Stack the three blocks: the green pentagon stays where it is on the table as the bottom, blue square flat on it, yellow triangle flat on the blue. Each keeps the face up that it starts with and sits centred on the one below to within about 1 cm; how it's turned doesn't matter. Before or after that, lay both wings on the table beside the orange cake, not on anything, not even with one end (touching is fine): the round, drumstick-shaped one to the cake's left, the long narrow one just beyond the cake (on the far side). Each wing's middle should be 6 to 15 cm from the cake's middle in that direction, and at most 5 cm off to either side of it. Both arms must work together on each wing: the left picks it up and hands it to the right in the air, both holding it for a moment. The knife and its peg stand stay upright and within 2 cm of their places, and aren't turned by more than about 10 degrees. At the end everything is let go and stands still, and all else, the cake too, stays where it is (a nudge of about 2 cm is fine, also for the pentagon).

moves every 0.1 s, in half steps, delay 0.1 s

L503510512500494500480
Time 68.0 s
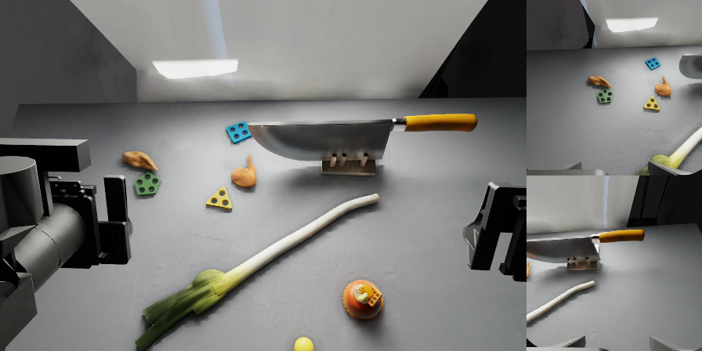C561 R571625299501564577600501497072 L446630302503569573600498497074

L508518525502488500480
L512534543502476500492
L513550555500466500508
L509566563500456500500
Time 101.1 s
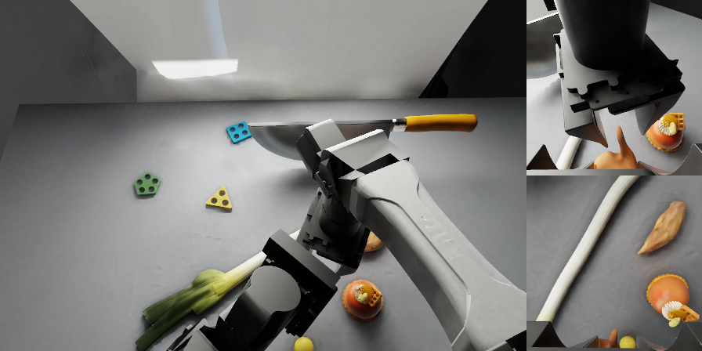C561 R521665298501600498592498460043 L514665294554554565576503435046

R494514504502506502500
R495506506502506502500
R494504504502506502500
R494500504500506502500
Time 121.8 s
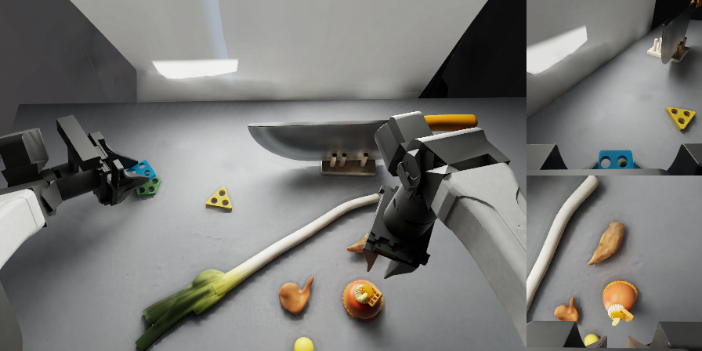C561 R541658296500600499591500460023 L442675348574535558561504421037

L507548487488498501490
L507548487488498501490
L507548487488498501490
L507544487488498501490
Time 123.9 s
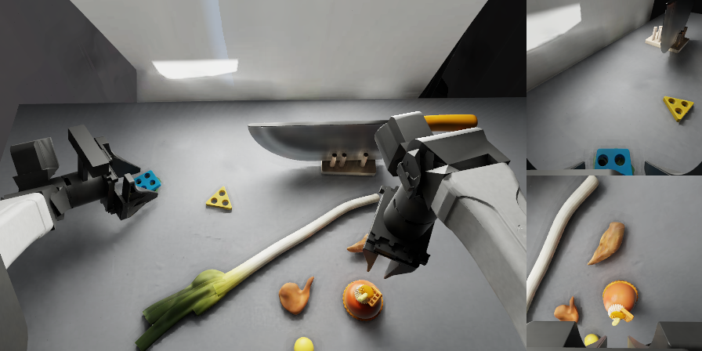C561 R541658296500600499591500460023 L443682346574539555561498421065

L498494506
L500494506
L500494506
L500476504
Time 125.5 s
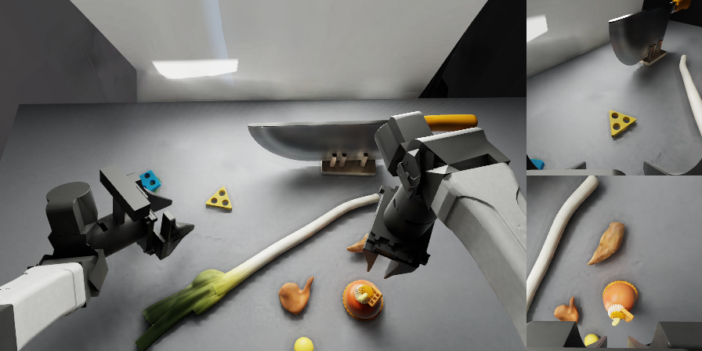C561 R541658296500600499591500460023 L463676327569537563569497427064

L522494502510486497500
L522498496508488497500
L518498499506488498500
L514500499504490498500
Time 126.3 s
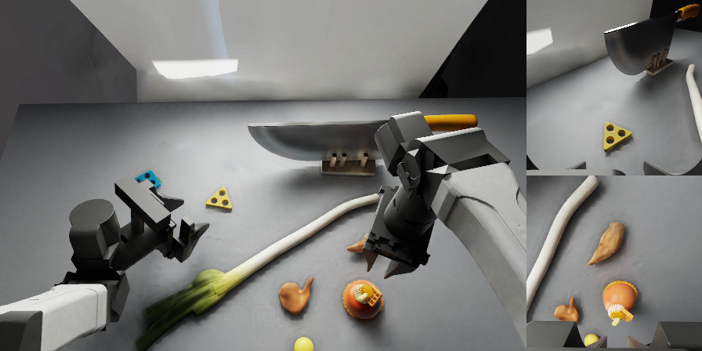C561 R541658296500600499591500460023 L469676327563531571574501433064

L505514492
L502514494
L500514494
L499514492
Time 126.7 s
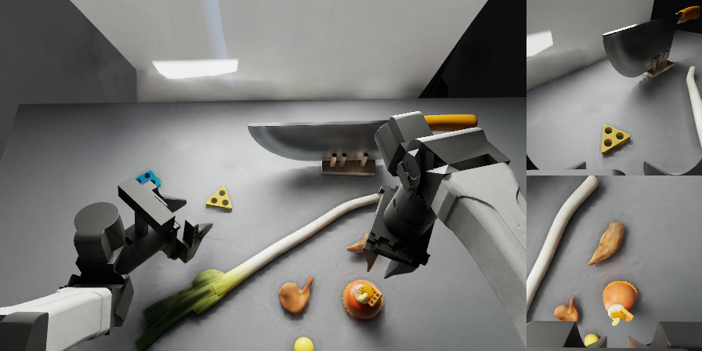C561 R541658296500600499591500460023 L470675327562530572575502434064

L501516492494498498500
L501516492494498498500
L501516492
L502514494
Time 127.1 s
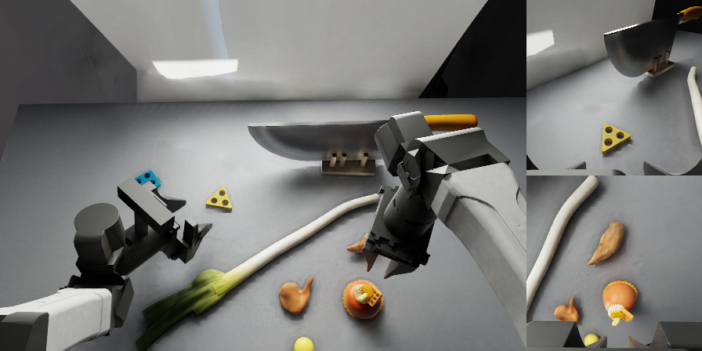C561 R541658296500600499591500460023 L469676327562530573576501435064

L502510496
L500504498
hold
hold
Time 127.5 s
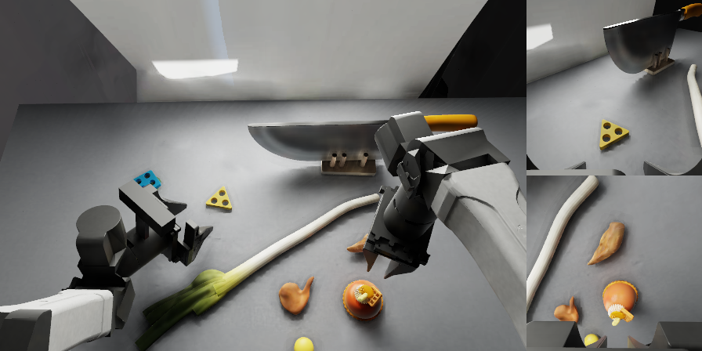C561 R541658296500600499591500460023 L470677326562531572576500435064

L509502509
L518504521
L531510536
L536506551
L531496554
L522496548506498500500
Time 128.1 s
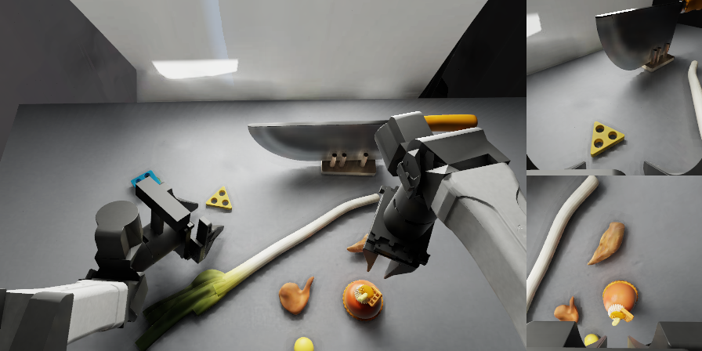C561 R541658296500600499591500460023 L475682329563534570575498434064

L515496541506498500500
L511498537
L511498531
L510496529
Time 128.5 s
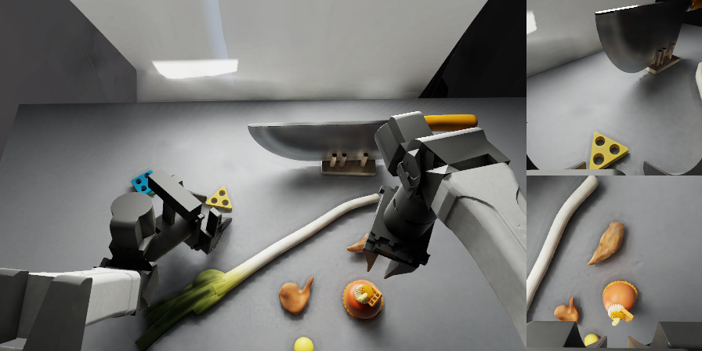C561 R541658296500600499591500460023 L478684333562534571575498434064

L512494529506498500500
L512496527
L512498527
L508500521
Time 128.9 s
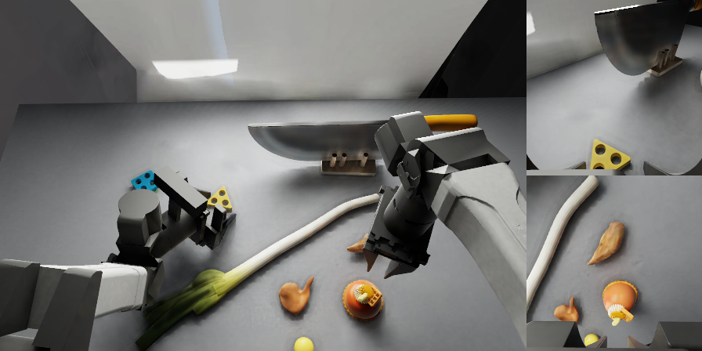C561 R541658296500600499591500460023 L479684335562532571576499435064

L503500516
L501498512
L501498510
L501498510
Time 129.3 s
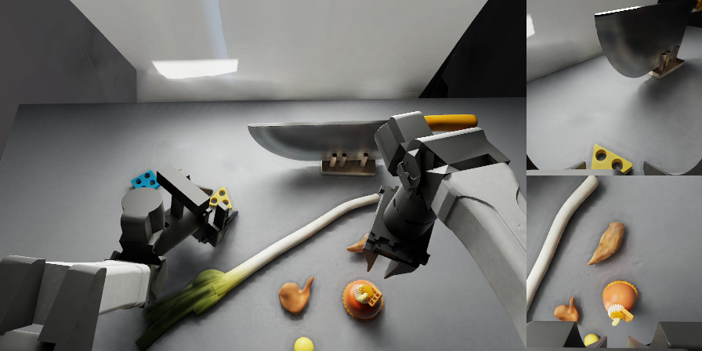C561 R541658296500600499591500460023 L480684337562532572576500435064

L501498510
L501498508
L500500504
hold
hold
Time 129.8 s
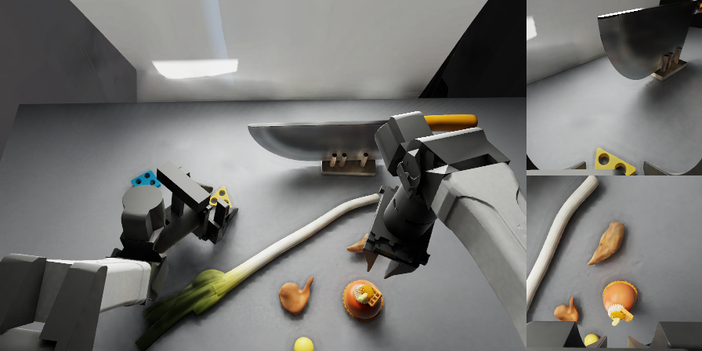C561 R541658296500600499591500460023 L480684338562531572576500435064

hold
hold
hold
hold
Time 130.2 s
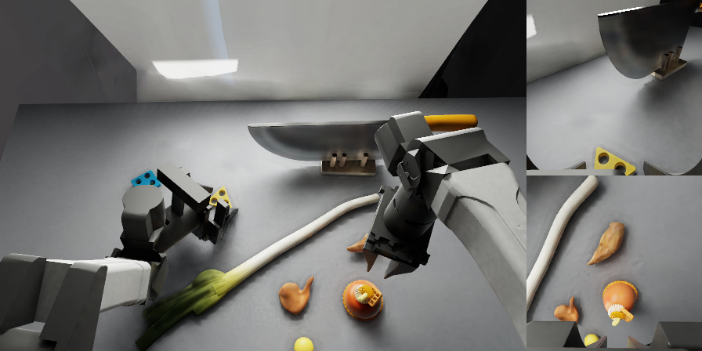C561 R541658296500600499591500460023 L480684338562532572576500435064

L500500500500502500460
L500500500500502500460
L500498500500502500460
L500500498500502500460
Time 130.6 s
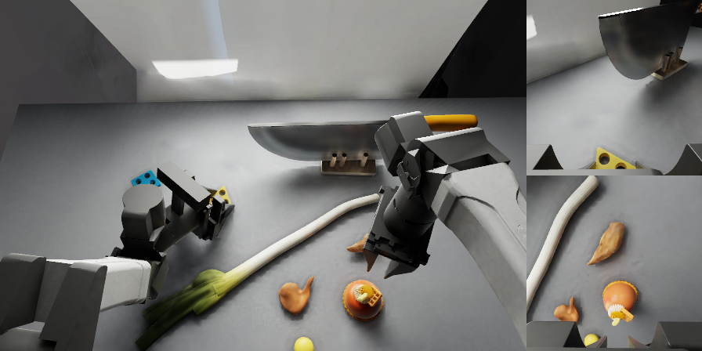C561 R541658296500600499591500460023 L480684338562532572576500435041

L500500498500502500460
L502500498502502500460
L498480498
L494460498500500500490
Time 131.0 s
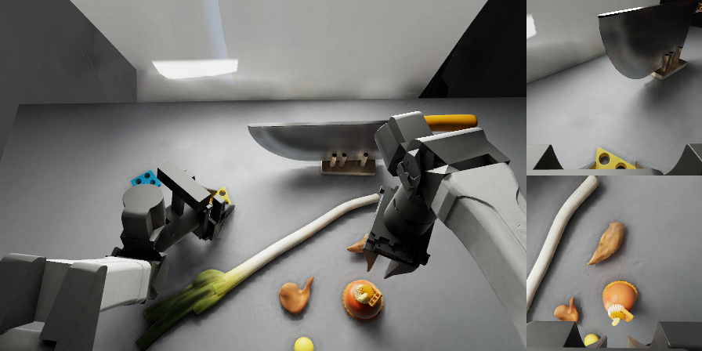C561 R541658296500600499591500460023 L480684338562532572576500435041

L463440495
L437422489
L411420489506500500490
L403434486508500501490
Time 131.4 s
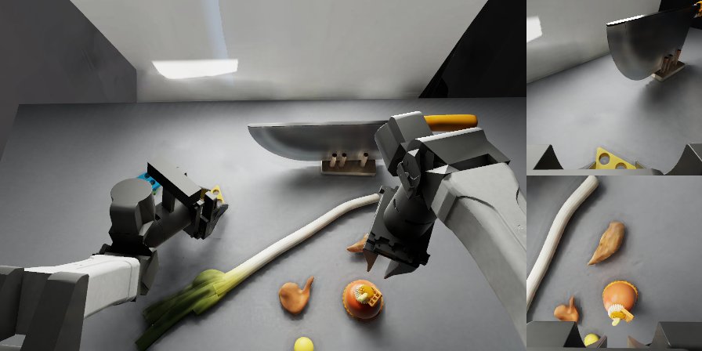C561 R541658296500600499591500460023 L475679337562533571576498435041

L414458477
L423476468500506502490
L425482464500508502490
L423478466502508502490
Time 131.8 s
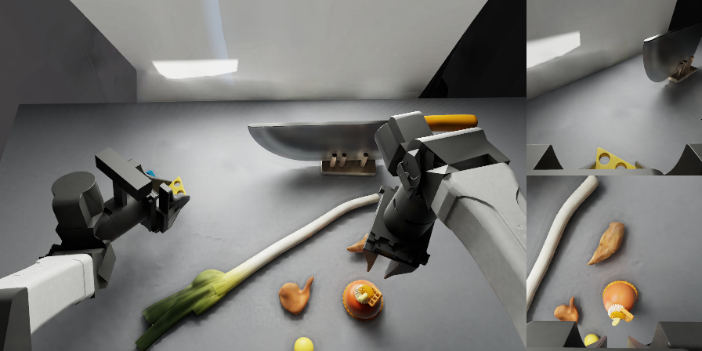C561 R541658296500600499591500460023 L459674337560532574578499437041

L421476468504506502490
L423474472504506502490
L430470478506508502490
L451466486508508503490
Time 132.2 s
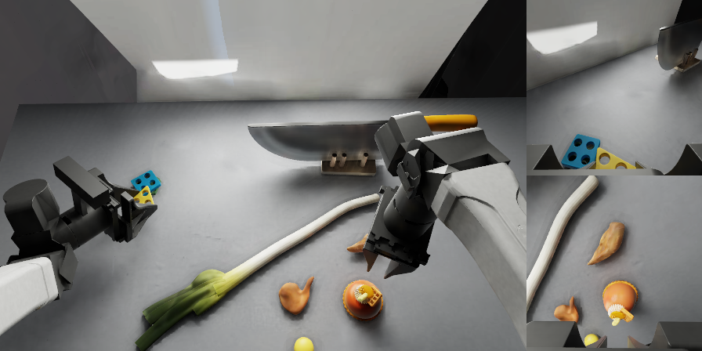C561 R541658296500600499591500460023 L444675333560534573578496438041

L459468491510508503490
L465474493510508503490
L467478493508506503490
L467480495508504503490
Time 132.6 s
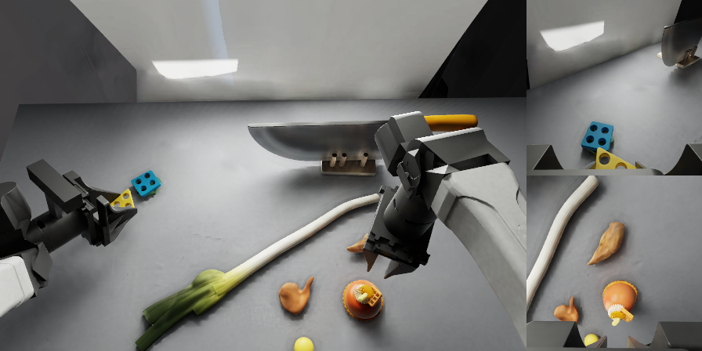C561 R541658296500600499591500460023 L437673331561533572577496437041

L472486496508504503490
L478488496506504503490
L482490497506504502490
L482494497
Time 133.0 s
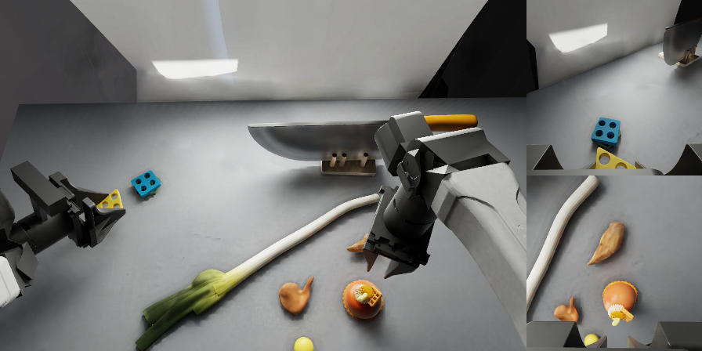C561 R541658296500600499591500460023 L433672330561532572577498436041

L480496498
L480498498
L486498499
L492496501
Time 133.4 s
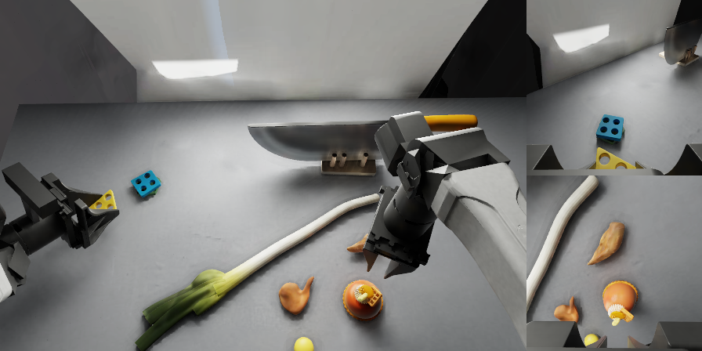C561 R541658296500600499591500460023 L430672330562531572577498436041

L496496500
L498496502
L496496502
L496494502
L496494502
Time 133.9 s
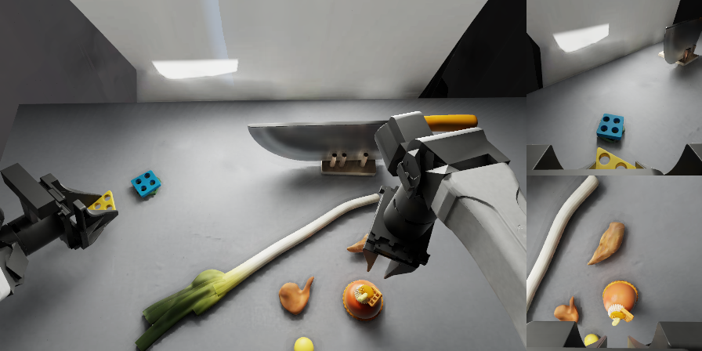C561 R541658296500600499591500460023 L430672330562531572576498435041

L496496502
hold
hold
hold
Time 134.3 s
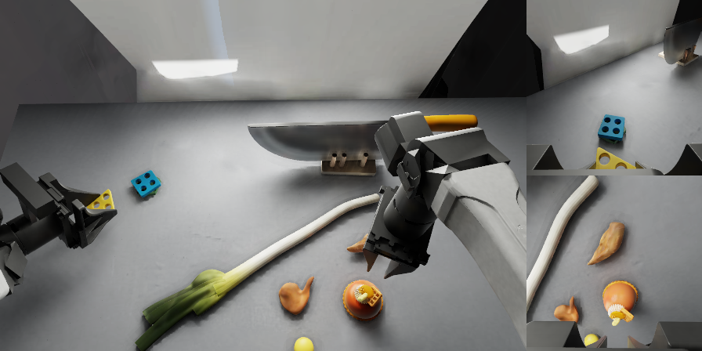C561 R541658296500600499591500460023 L429672330562531572576499435041

hold
L511498513
L524498524
L542500545
L553500562
L538500551
L528500552500494502490
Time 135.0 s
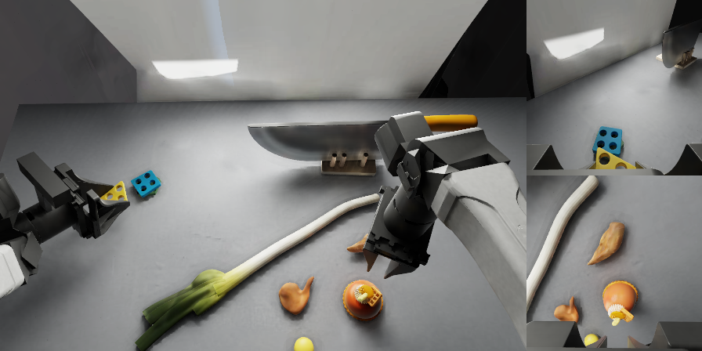C561 R541658296500600499591500460023 L436672335565530570574499432041

L522502548500492502490
L514504543500490502490
L517508539500490502490
L523510532498492502490
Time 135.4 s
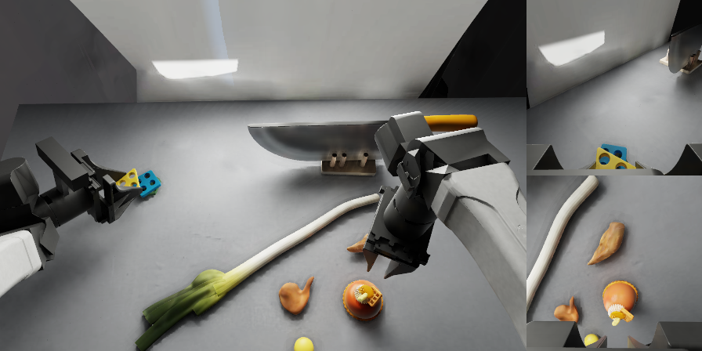C561 R541658296500600499591500460023 L440672341564530571574500433041

L514510529500492502490
L508508525500492502490
L504508520500492502490
L499512516500494500490
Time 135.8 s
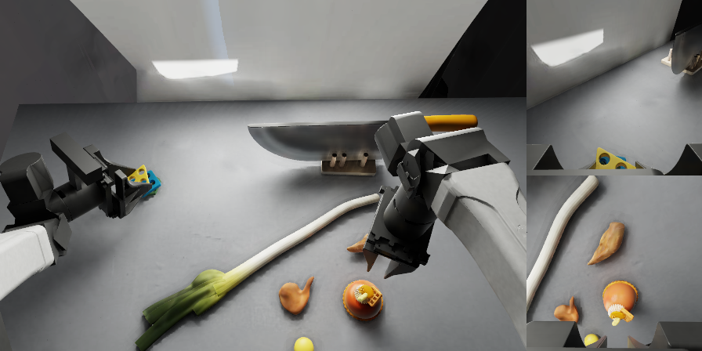C561 R541658296500600499591500460023 L442674344564531571574499433041

L501514514
L501518512
L501518510
L501518508
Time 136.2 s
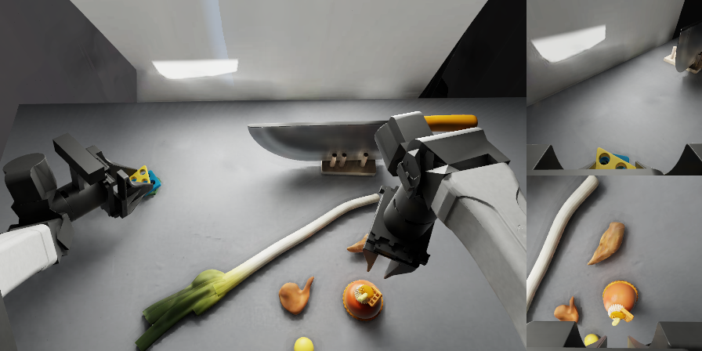C561 R541658296500600499591500460023 L442677345563531571575499434041

L501512508
L503506508
L502502506
L502502506
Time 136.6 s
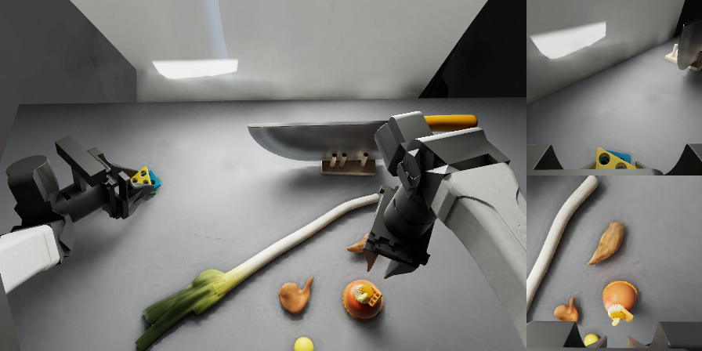C561 R541658296500600499591500460023 L442678345563531571575499434041

L502504504
L502504504
L502504504
L502506502
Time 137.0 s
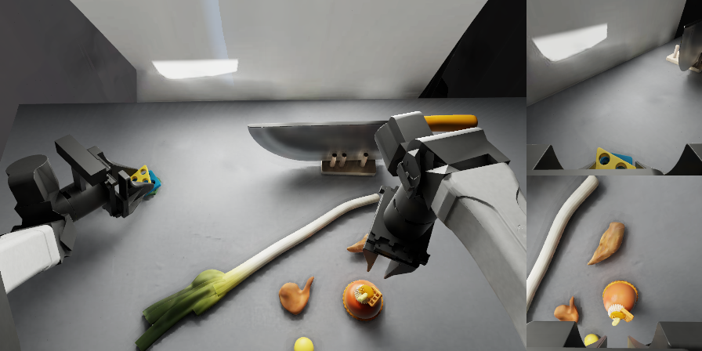C561 R541658296500600499591500460023 L442678346563530572575500434041

L502506498
L500506498
L500506496
L500504496
